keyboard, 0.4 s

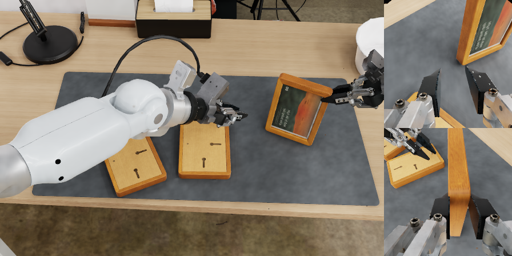R 297 686 613, -77 56 29, 44 14 89, 21. L 113 753 625, 71 57 42, 60 -18 -78, 30. Camera 841, 0 79 61, 100 0 0

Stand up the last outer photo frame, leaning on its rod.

R> a1 x7 L> x1
